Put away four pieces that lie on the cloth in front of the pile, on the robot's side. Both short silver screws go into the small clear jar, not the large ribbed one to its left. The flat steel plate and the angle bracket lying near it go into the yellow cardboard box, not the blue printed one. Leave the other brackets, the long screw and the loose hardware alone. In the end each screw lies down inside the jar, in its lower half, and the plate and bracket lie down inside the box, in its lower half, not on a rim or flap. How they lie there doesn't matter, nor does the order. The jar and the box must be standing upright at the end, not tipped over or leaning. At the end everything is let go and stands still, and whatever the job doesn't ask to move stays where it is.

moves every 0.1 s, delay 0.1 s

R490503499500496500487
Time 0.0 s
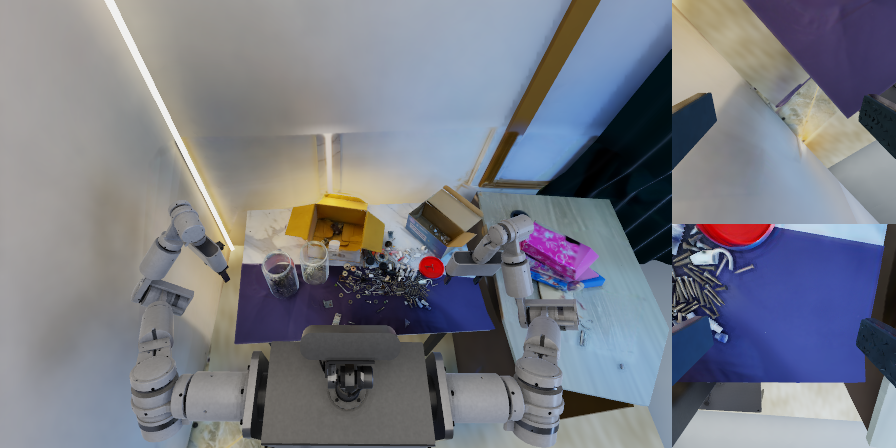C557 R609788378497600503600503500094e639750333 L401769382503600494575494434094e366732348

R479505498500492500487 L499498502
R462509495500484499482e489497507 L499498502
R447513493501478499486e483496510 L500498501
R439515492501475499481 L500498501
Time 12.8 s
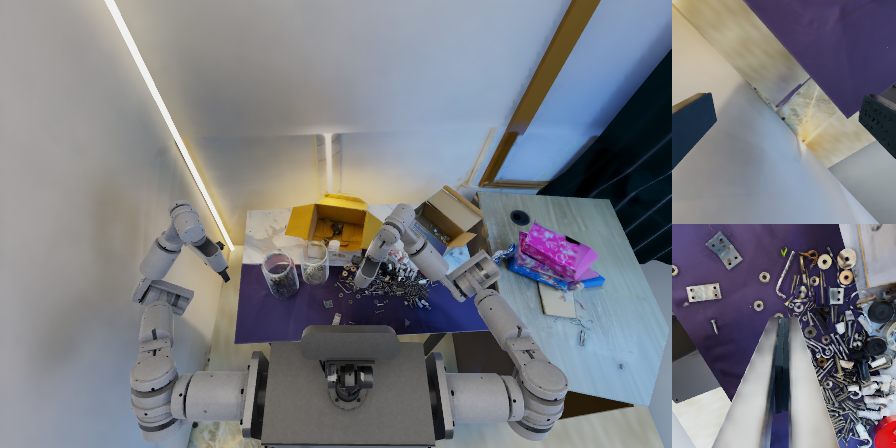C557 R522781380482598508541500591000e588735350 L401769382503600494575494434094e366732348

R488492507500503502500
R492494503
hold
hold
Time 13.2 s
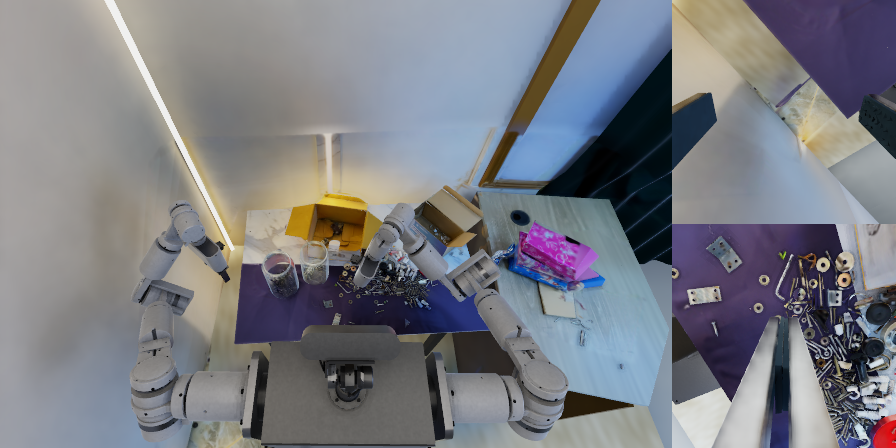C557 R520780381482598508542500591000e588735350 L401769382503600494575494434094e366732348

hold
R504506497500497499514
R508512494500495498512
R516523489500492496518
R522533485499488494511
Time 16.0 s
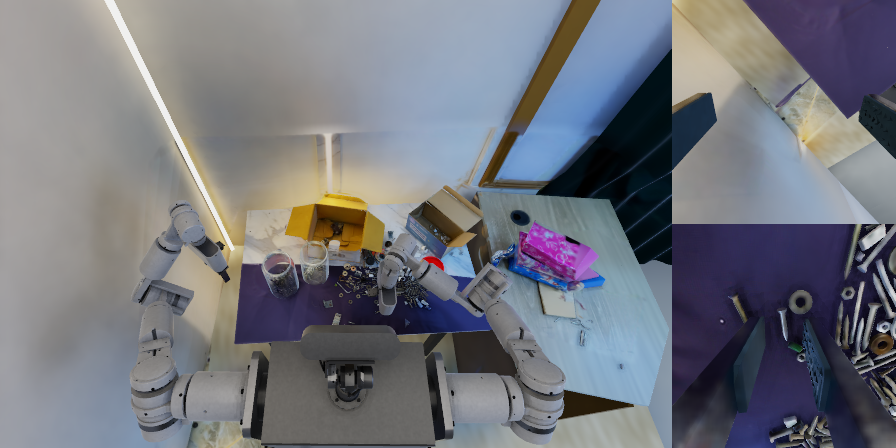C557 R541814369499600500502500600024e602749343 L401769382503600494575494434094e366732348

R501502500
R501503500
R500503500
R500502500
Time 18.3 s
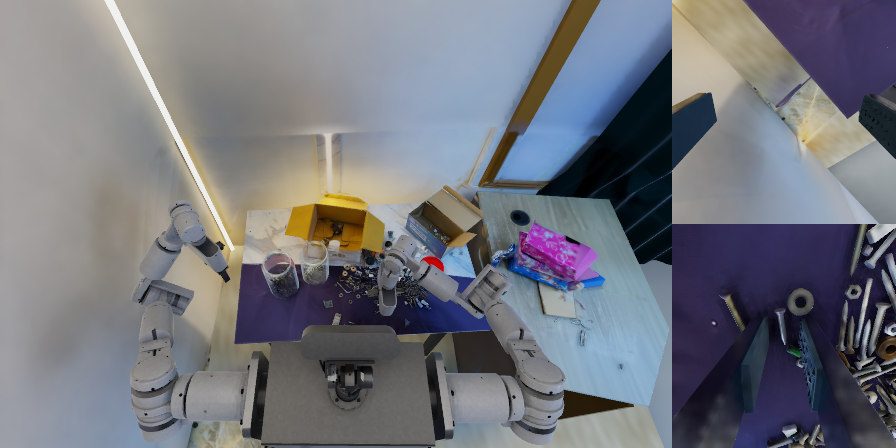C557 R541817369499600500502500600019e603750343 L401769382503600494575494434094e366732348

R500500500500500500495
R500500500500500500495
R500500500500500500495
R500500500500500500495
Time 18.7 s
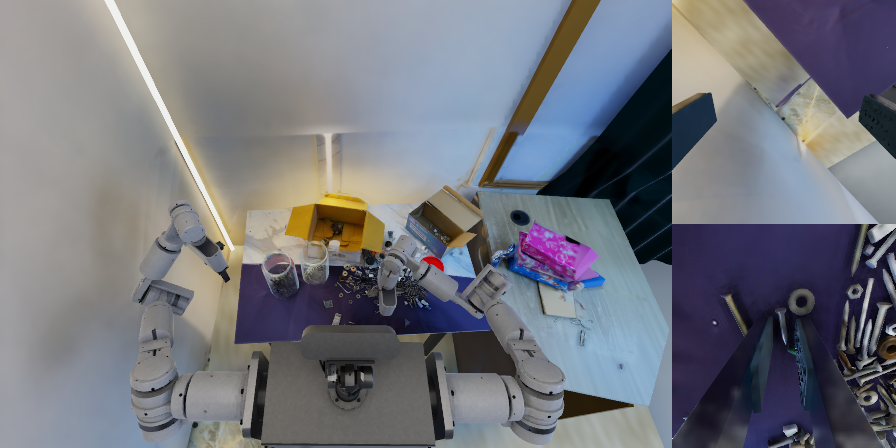C557 R542817369499600500502500600013e603750343 L401769382503600494575494434094e366732348

R500500500500500500495
R500500500500500500495
R500500500500500500495
hold
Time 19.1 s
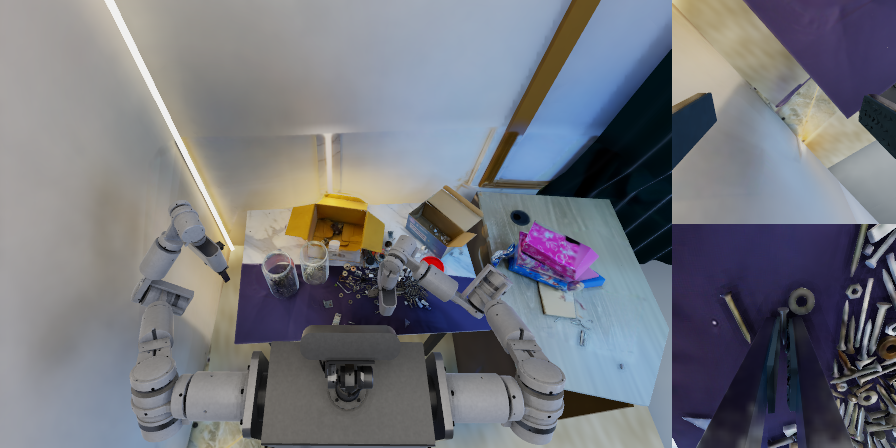C557 R542817369499600500502500600004e603750343 L401769382503600494575494434094e366732348

hold
R500498500
R500496500500500500508
R500495500
R500494500
R500496500
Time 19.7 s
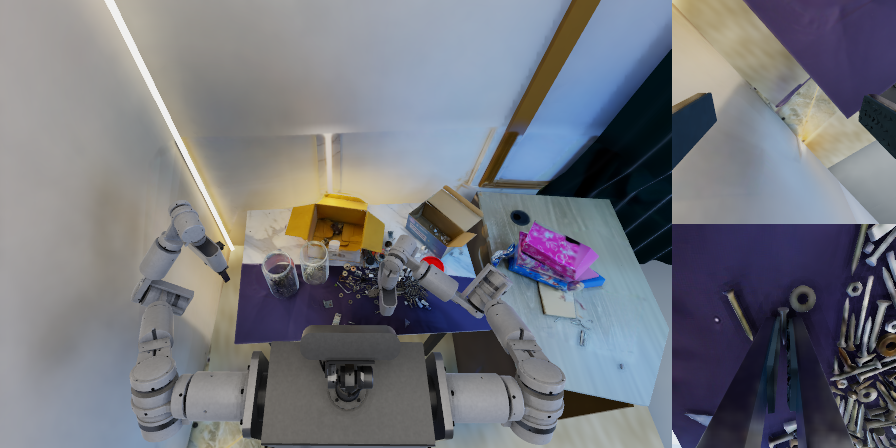C557 R542816369500600500502500600004e603750343 L401769382503600494575494434094e366732348

hold
hold
hold
R500494500
R499487500
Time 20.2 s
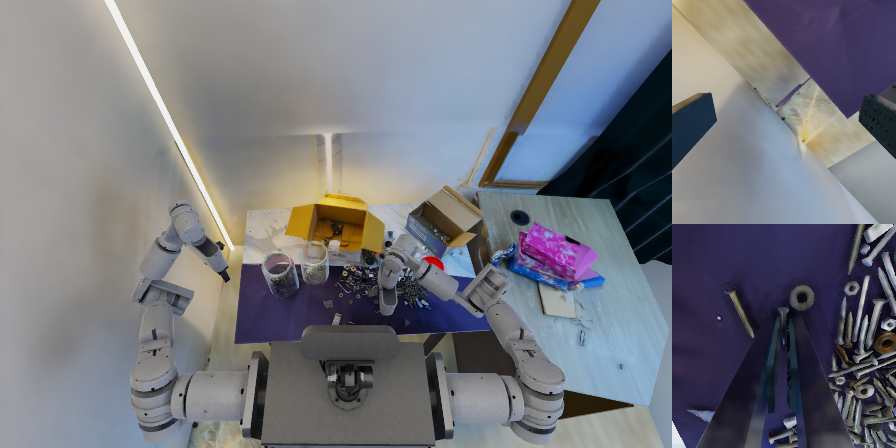C557 R542815369500600500502500600004e603749343 L401769382503600494575494434094e366732348

R496477502500501501500
R494469503501502501500
R488465506502503502500
R483464509502505504500
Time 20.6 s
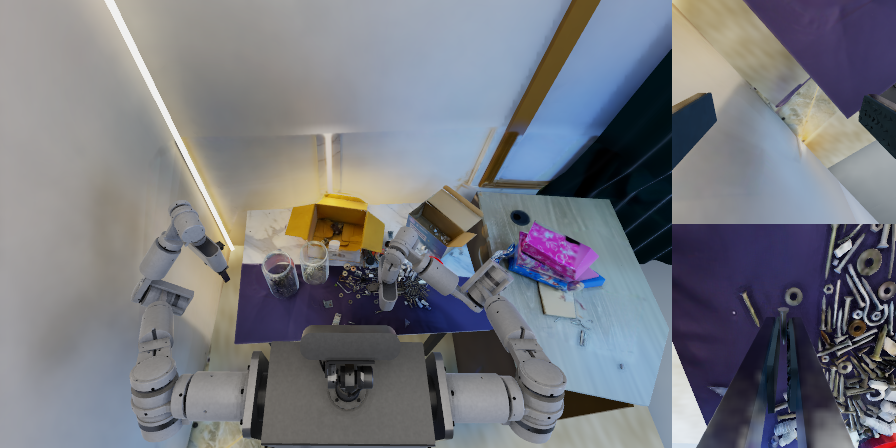C557 R540804370498600501505499600004e601745346 L401769382503600494575494434094e366732348

R478467512502506505500
R475470514502507505500
R472472514502508506500
R470474515502508507500
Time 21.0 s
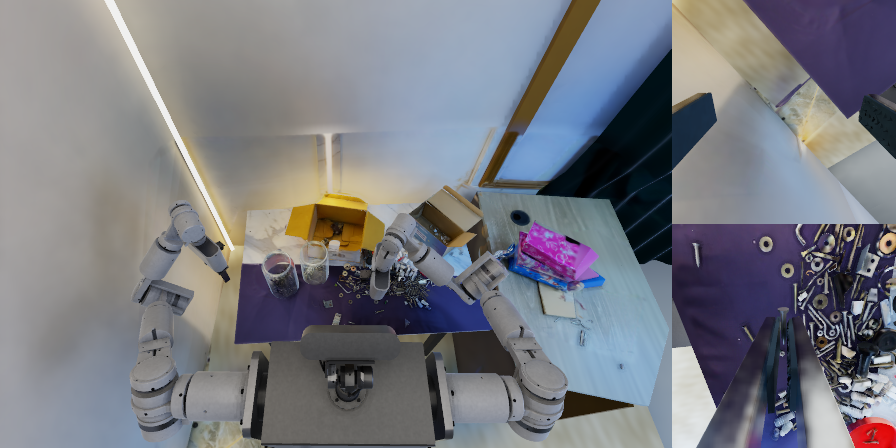C557 R530790376491600504515497599004e594738349 L401769382503600494575494434094e366732348

R469476516502509507500
R469477516502509507500
R468478516502508507500
R467479516502509508500
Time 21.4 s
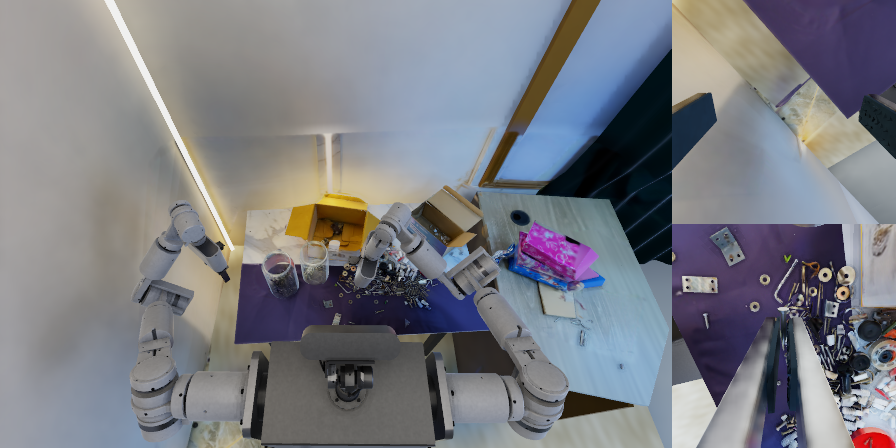C557 R517780383481598509528496596004e586732351 L401769382503600494575494434094e366732348

R467480515502509508500
R467480515502509508500
R465482516503509509500
R464485516503509509500
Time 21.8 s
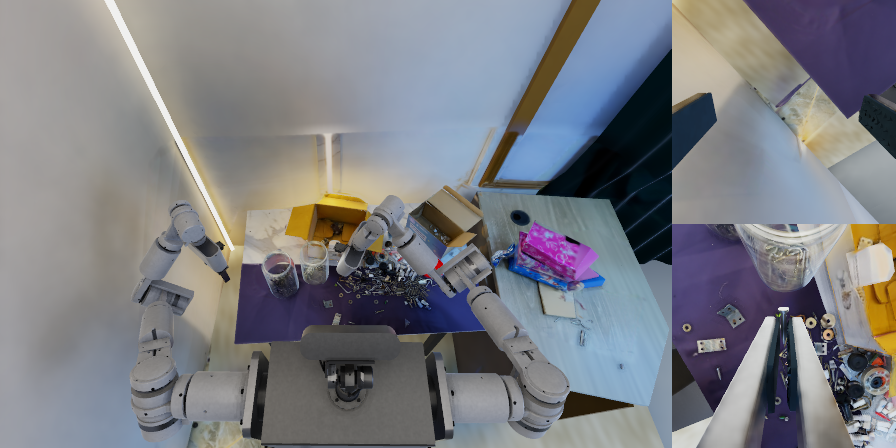C557 R502771390471594516542498590004e578728350 L401769382503600494575494434094e366732348

R465491515503509508500
R467494514503508508500e489493497
R476497509502506506500e495494500
R485500507502504504500
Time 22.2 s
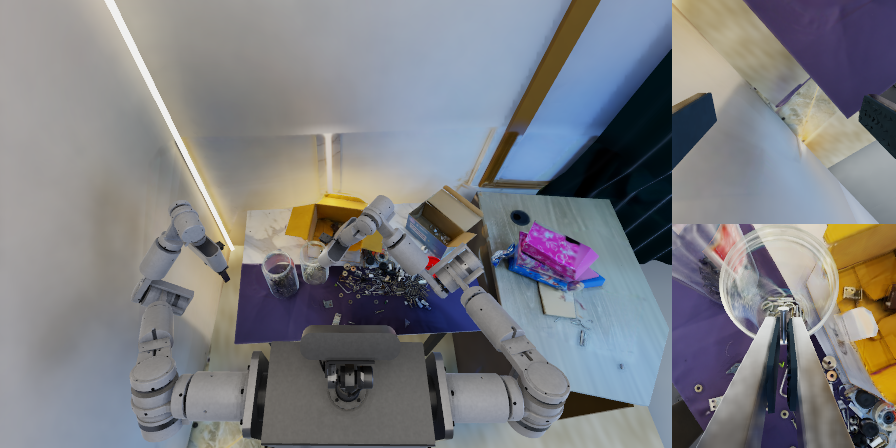C557 R488767397463589525555499584004e572726349 L401769382503600494575494434094e366732348

R492501503
hold
hold
hold
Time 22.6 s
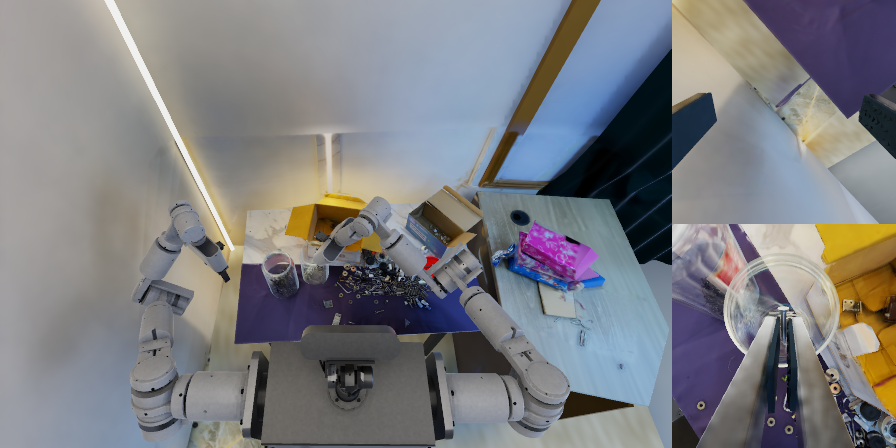C557 R485766399461588527556500583004e571725349 L401769382503600494575494434094e366732348

R499505501
R497510502499499499500
R495518504
R492523506
R490527507e493499497
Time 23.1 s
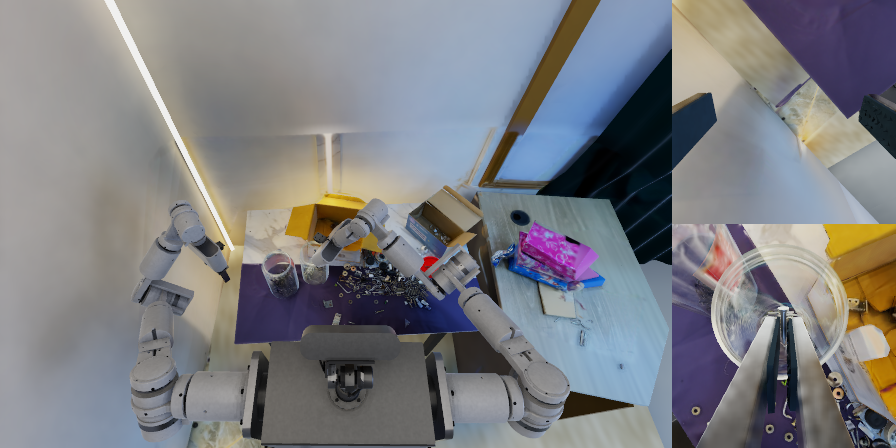C557 R484772400461588526556500583004e569726348 L401769382503600494575494434094e366732348

R487529508e491497496
R488528507
R488525506
R491518505
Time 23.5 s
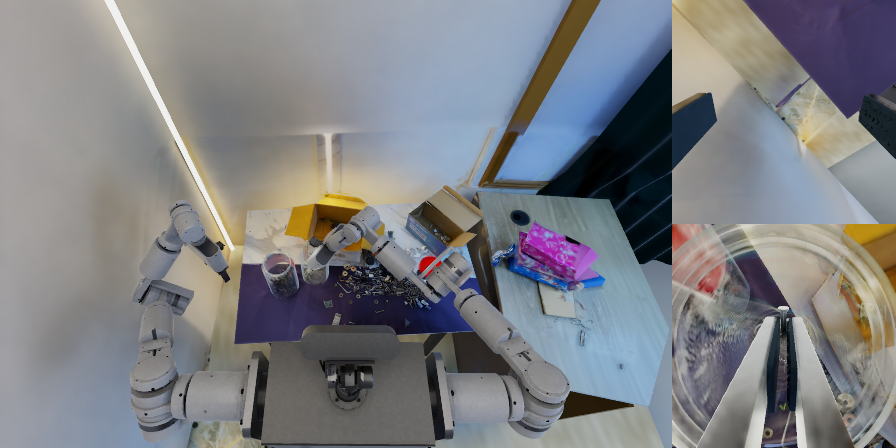C557 R479785404462589526556500583004e566726346 L401769382503600494575494434094e366732348

R494511503
R497505501500499500514
R499501500500499499509
hold
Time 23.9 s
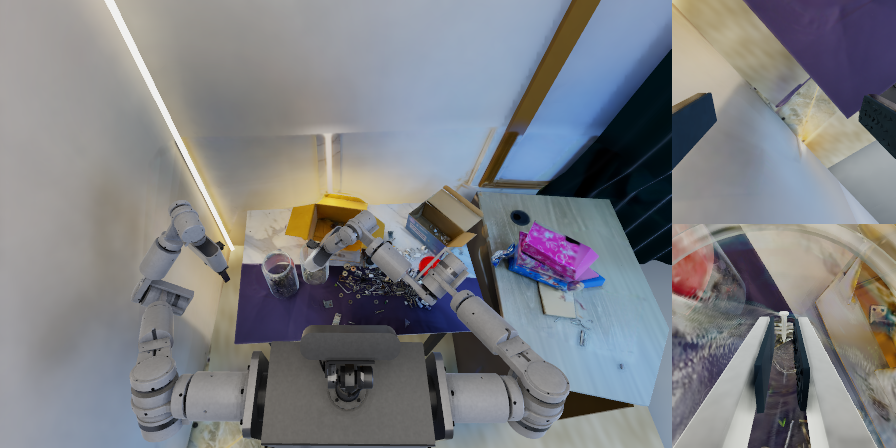C557 R477790405462589525555500583013e563726344 L401769382503600494575494434094e366732348

hold
hold
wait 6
R504491497
R508481495
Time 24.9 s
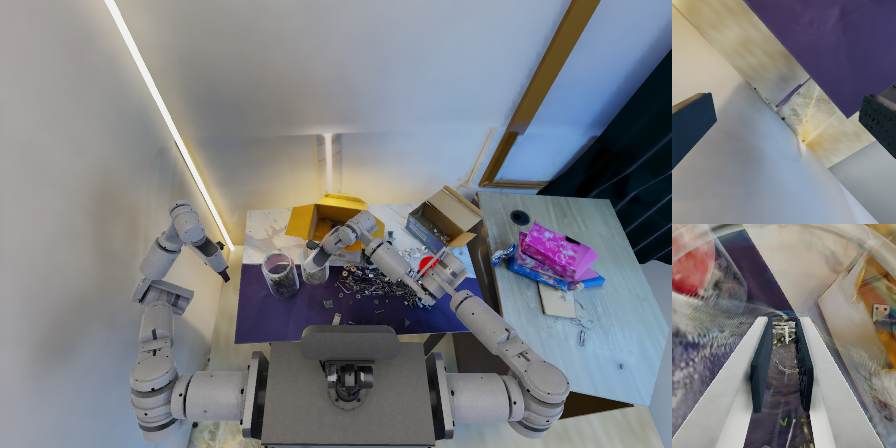C557 R477789404462589525555500583014e563725345 L401769382503600494575494434094e366732348

R514470492
R518461490
R520462488
R521466486499499499500
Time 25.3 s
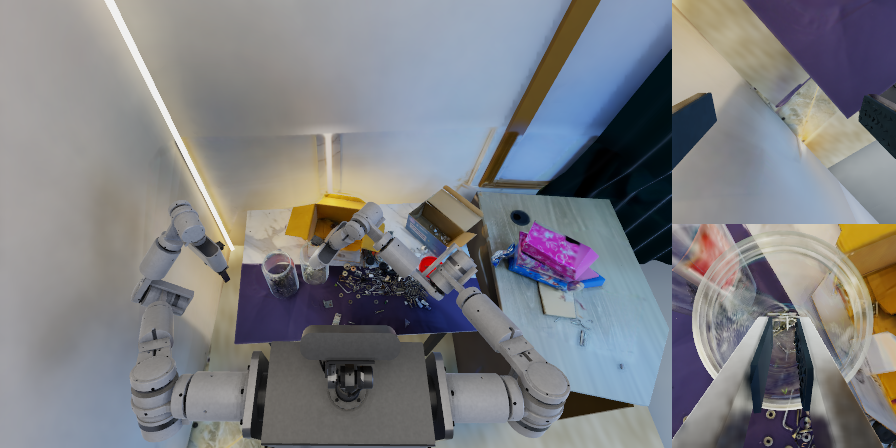C557 R483775400462589525555500584014e569725348 L401769382503600494575494434094e366732348

R526485480496497495505e516489509
R530502474493495492505e515492508
R533522466492492489500
R533537460492490487500
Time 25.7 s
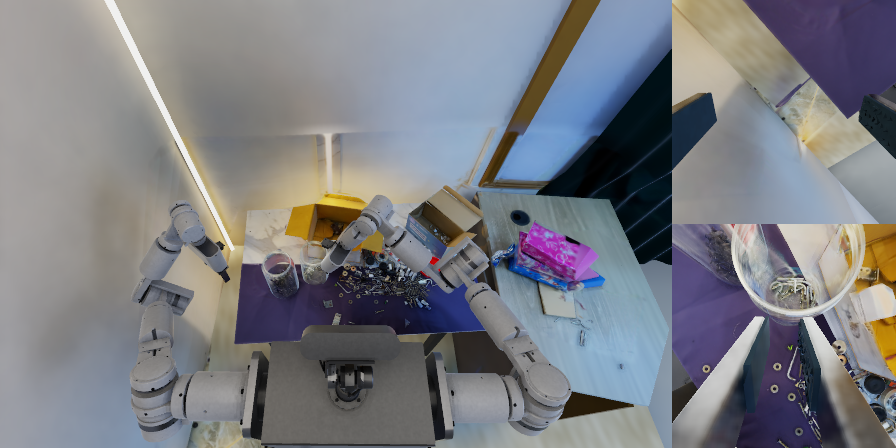C557 R494771390469593516550502587018e576723351 L401769382503600494575494434094e366732348

R530545459493490488500
R526547459495490489500
R526548458497490489500
R525547457498491490500
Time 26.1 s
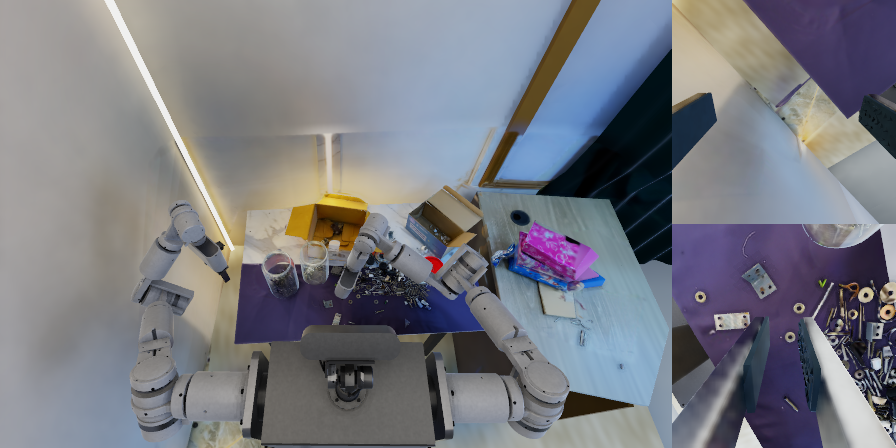C557 R506790372484599504536502593018e580732349 L401769382503600494575494434094e366732348

R524545459498492491500
R522542461499491491500
R516531472499494493500
R510520482499497496500
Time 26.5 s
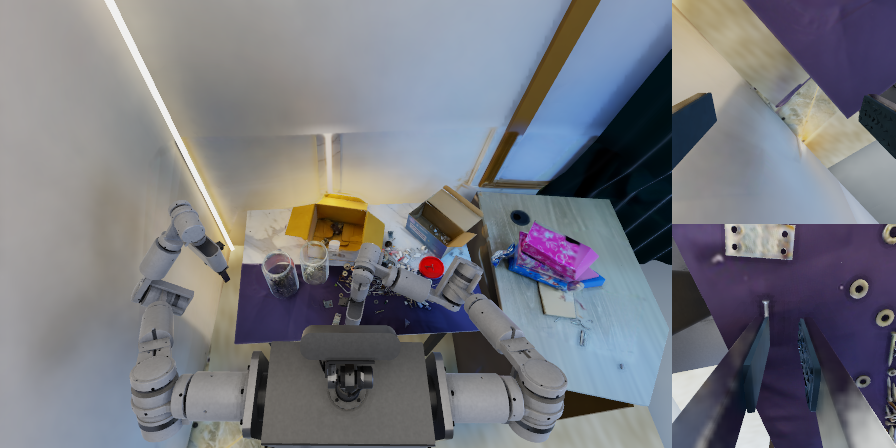C557 R516808355498600500524500597018e583742345 L401769382503600494575494434094e366732348

R505509492
R501502498
hold
hold
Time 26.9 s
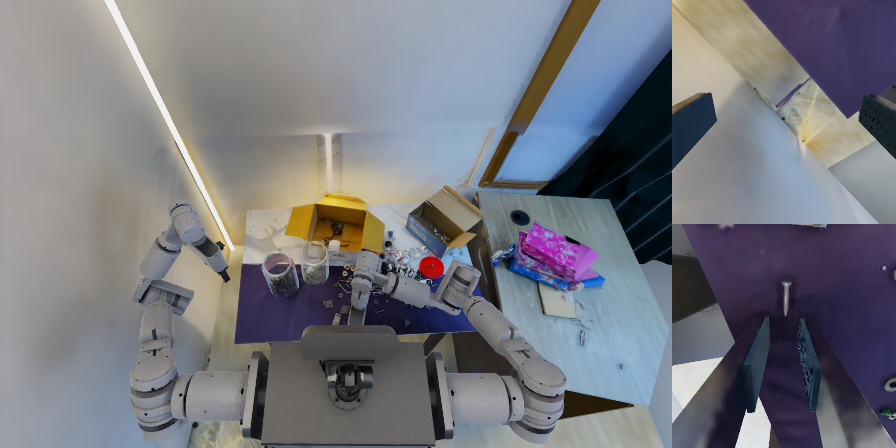C557 R517812351500600500522500598018e583745343 L401769382503600494575494434094e366732348

R497501501
R494503502500502500500
R493504501
R494505501500502500500
R495506501
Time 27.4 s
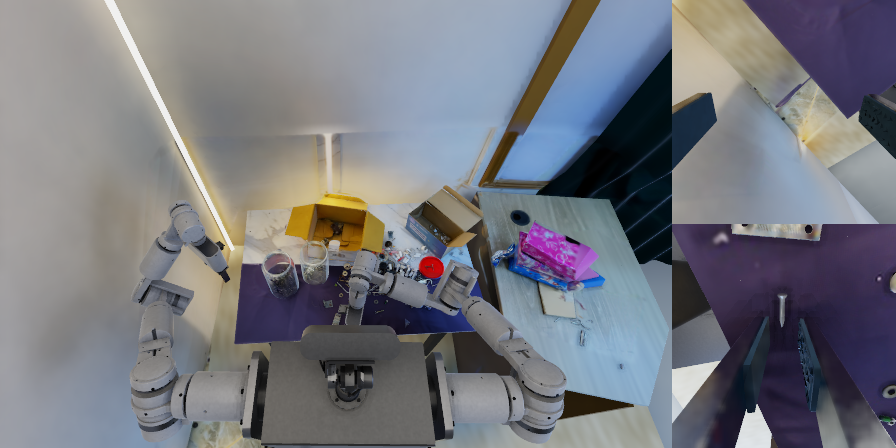C557 R515813352500600500524500597018e581744343 L401769382503600494575494434094e366732348

R497508500
R499506500
R500505500
R500503500
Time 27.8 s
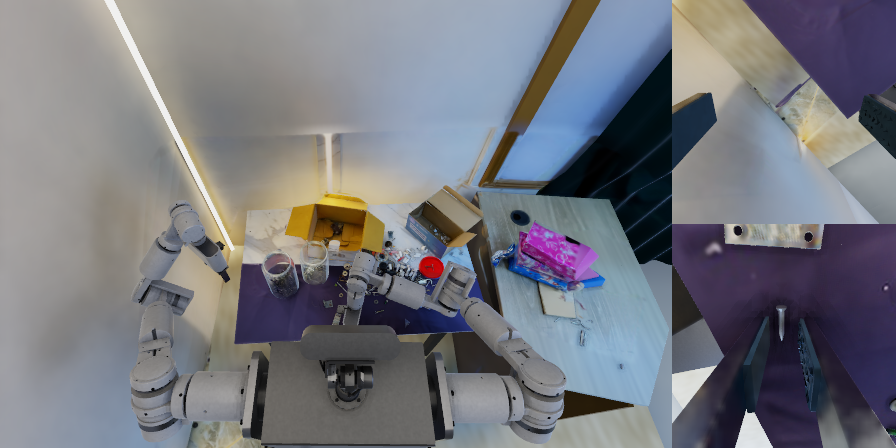C557 R514816353500600500525500597018e580745342 L401769382503600494575494434094e366732348

R500502500
R500502500
R500502500
R500502499
